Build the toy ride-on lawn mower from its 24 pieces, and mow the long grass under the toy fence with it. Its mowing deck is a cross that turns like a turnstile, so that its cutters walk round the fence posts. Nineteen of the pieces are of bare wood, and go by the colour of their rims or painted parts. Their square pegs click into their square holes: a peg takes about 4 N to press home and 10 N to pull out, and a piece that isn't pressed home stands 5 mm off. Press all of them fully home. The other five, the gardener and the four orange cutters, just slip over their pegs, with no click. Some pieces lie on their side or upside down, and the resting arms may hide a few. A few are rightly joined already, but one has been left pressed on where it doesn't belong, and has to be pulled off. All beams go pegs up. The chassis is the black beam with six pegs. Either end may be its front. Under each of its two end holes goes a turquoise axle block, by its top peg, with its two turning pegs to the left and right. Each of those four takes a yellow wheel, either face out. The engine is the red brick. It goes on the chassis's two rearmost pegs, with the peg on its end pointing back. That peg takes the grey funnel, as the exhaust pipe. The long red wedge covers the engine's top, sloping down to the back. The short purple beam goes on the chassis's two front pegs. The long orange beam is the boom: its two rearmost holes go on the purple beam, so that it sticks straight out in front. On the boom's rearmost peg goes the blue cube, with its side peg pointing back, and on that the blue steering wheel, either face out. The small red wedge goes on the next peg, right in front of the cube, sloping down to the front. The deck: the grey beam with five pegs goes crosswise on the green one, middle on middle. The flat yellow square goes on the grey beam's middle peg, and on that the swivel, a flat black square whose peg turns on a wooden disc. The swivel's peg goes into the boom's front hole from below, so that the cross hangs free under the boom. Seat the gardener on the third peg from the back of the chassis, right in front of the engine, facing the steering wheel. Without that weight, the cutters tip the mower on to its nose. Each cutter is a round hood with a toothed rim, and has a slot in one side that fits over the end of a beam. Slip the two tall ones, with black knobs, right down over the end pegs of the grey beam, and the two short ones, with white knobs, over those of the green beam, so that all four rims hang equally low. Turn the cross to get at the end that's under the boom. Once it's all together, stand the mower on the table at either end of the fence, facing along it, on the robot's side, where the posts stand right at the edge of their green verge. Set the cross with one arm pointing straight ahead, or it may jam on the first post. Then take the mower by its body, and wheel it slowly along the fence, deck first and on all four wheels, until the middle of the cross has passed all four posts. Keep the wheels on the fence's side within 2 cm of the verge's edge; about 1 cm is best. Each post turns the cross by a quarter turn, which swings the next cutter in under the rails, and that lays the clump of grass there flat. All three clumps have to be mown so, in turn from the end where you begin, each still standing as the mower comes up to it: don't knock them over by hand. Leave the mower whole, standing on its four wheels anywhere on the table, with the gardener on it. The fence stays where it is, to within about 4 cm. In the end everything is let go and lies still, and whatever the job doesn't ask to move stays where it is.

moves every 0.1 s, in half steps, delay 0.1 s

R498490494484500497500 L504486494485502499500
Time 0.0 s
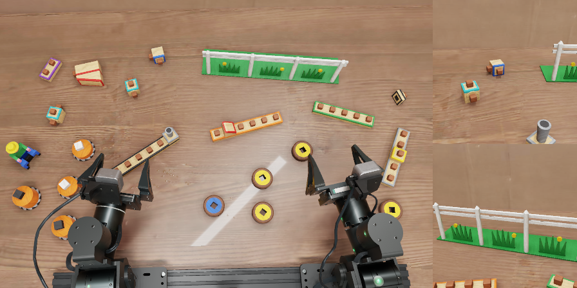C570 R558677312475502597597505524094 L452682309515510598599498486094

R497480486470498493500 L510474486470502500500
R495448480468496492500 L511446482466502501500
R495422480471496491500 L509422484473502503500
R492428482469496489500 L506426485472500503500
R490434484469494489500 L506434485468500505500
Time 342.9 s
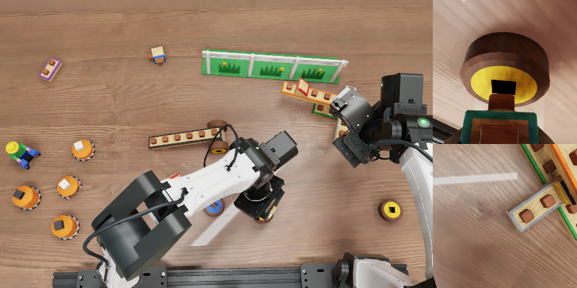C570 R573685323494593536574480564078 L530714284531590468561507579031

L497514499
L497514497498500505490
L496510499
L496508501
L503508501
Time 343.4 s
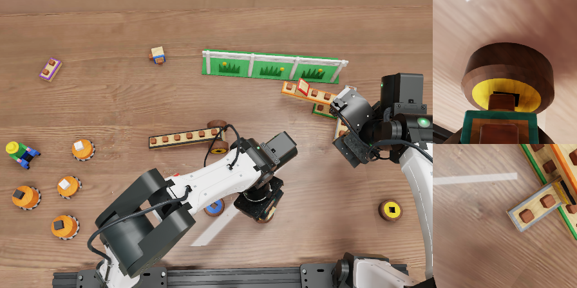C570 R573685323494593536574480564078 L530715284530590467561509579031

L506508500
L508508499
L511508501
L513508502
L516508503
L516506503
L514506504
L508502506504500494490
L504498507506498487490
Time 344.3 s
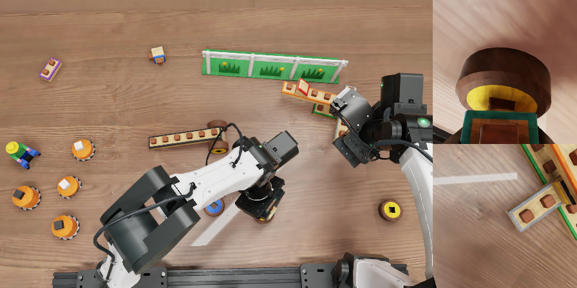C570 R573685323494593536574480564078 L531716284530589466561510579031

L497498503506500481490
L486498496504500482490
L488496496502500489490
L488496496
L490498497
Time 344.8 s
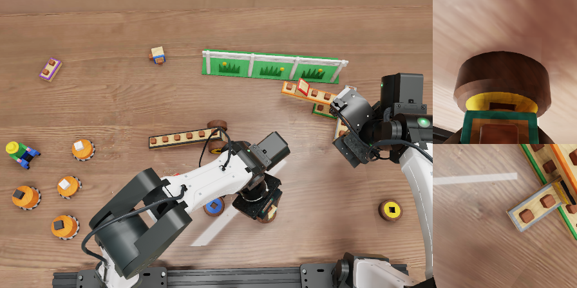C570 R573685323494593536574480564078 L531716285540586467561502579031

L490498497
L490498497
L490498497
L494498500
L496498501
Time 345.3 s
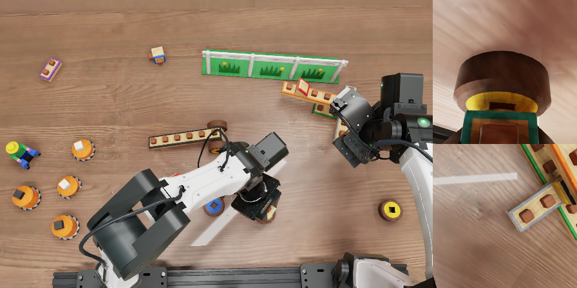C570 R573685323494593536574480564078 L531716284540585467561501579031

L499498503
L499498504
L501496504
L501496504
L501496504
hold
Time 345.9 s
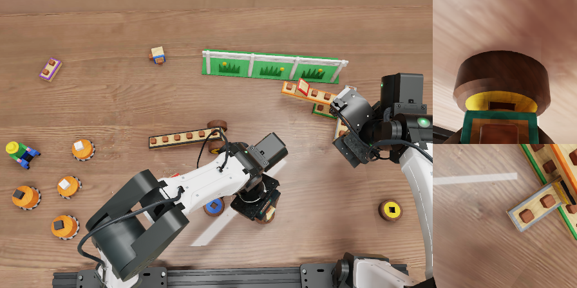C570 R573685323494593536574480564078 L530716284540586468561501579031

hold
L503496501
L503496501
L503498501
L503498501
L503496501
hold
L503498501
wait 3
L500512500
L498526501501500502490
L486538496501500508490
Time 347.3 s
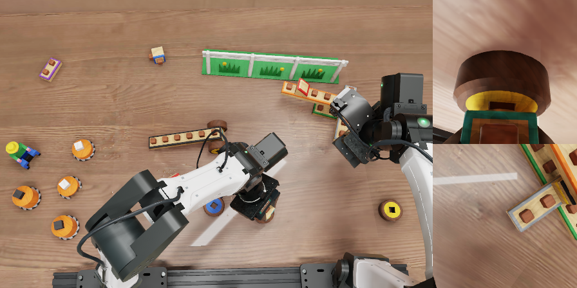C570 R573685323494593536574480564078 L530716285540586470561500579031

L472550493499500515490
L462564488498500524490
L452578484497500528490
L454576484497500528490
L454572484497500528490
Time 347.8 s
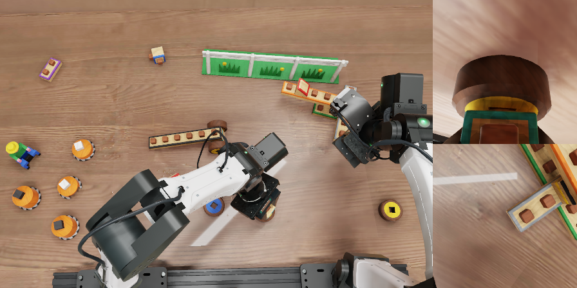C570 R573685323494593536574480564078 L530717285540587470561499580031

L470550487496500518490
L483532489497500510490
L490520491496500506490
L497508492496502499490
L499508492
L499510492
L497510492
L497510492
L497510492
L497510492
L497510492
L497510492
L497510491
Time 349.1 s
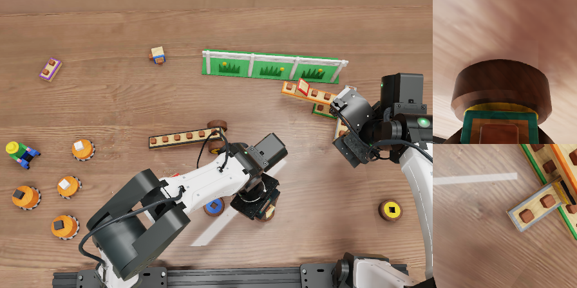C570 R573685323494593536574480564078 L530717285540587470561499579031

L497510492
L497510492
L497510492
L496508493
L496508495
L495508498
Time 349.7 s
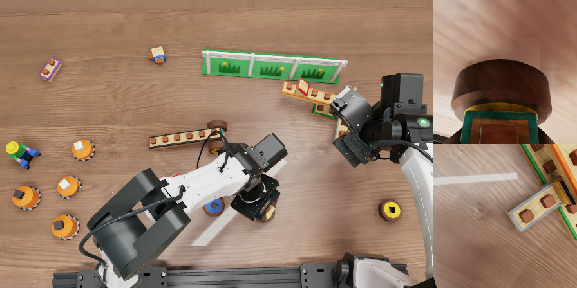C570 R573685323494593536574480564078 L530717285541586469561500579031

L496508499
L496508499
L496508499
R526504483495498498500 L499504498
R550510466490496495500 L502500495500500500490
R542508469492496494500
R540510463492492496500 L499500498500500500528
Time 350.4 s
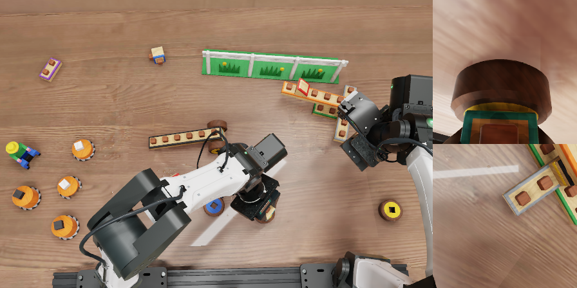C570 R579686321497595532575481564078 L531717284541586468561500579031

R547512452491490499500 L500500500501500502528
R560516440487492498500 L500498500501498502522
R557518438487488500500 L501496504
R552518436488488502500 L501496504
R551518434489488504500 L501496504
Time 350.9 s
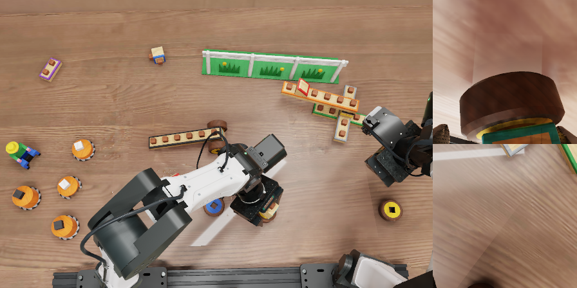C570 R592688310498597524575486565078 L530718284541585467562501579057

R546518431492488507500 L497476516504498499500
R542518431494488508500 L494456525505498496500
R538518430495490510500 L493436536508496493500
R534520431498490511500 L492432539509498490500
R530524433498490513500 L494428538511500490500
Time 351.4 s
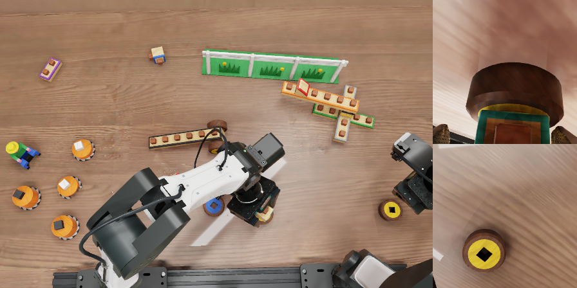C570 R604692296494598519577493564078 L527716284537586465560506580057

R523526437500488513500 L496434533511502488500
R514522455500488513500 L501442529511502488500
R502532470500484513500 L508450529513502487500
R497538480502482512500 L513454527512502485500
R494540483502482512500 L515454526512502485500
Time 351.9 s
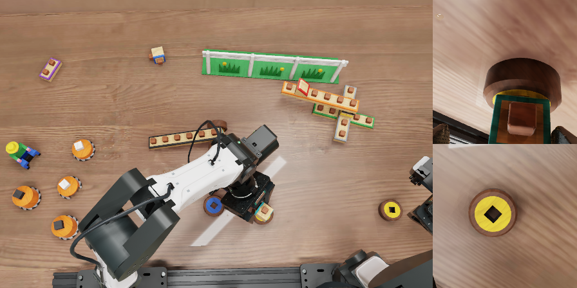C570 R609696286487598517575498566078 L524713285536586465561507579057

R495534487503484509500 L515454526512500485500
R495526491503488508500 L515454526512500485500
R492522496503492508500 L515456525510500486500
R492522501502494506500 L513464521509500489500
R491526503502496506500 L508480510504500494500
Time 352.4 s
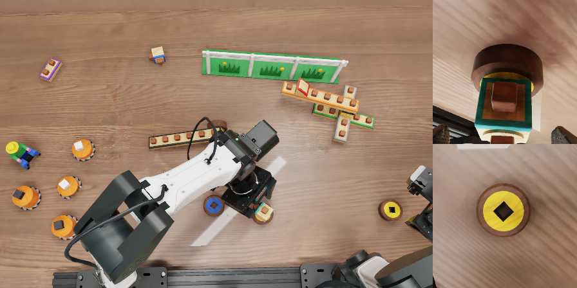C570 R610700284484597517571499571078 L526708288540586469561500579057

R488526502502496506500 L503492501
R486526503501496508500
R486520503500496506500
R488516502500498506500
R488512502500498506500
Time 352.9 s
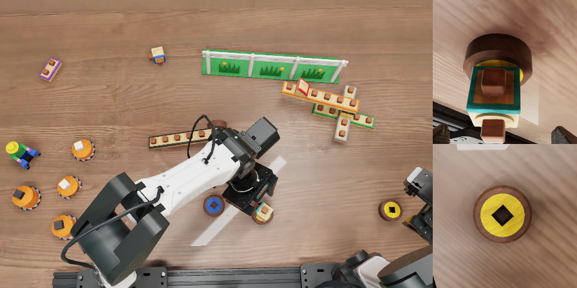C570 R610703285484597517570499571078 L526707288540586469561500579057

R488510502500498506500
R488510502
R490510501
R492508501
R494504502
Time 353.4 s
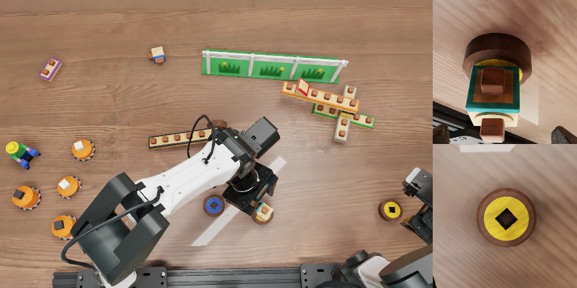C570 R609704285481597517570501571078 L526707288540586469561500579057

R496502501
hold
hold
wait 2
R487526506499500503500
R472550512498502505500
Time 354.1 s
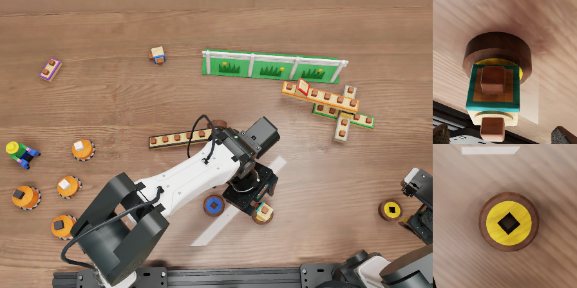C570 R608705285481597518569500572078 L526707288540586469561500579057

R468546507494504508500
R478544503496510506500
R493542504498514501500
R492538501497514503500
R491532499495512504500
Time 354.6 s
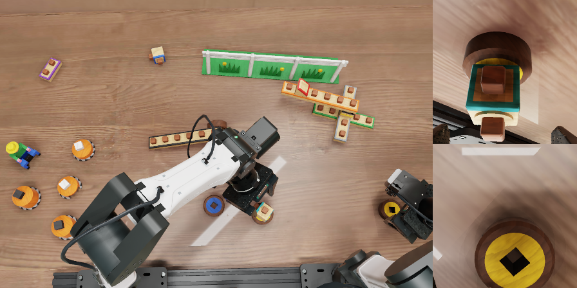C570 R604716287480596517570502571078 L526707288541586469561500579057

R494528502497508503500
R494524502499506503500
R494520500499506503500
R494516500498506501500
R496508501498506501500
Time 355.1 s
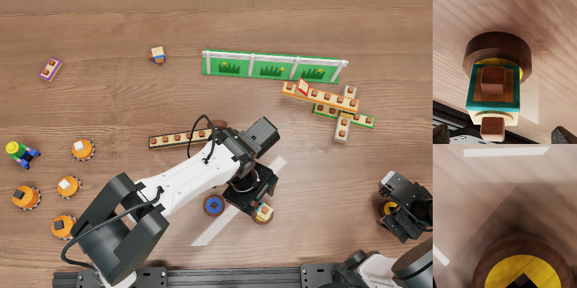C570 R603721287480596517571503570078 L526707288541586469561500579057

hold
R507498502500506500500
R512498504501506497500
R519496506502508495500
R516494505502508495500
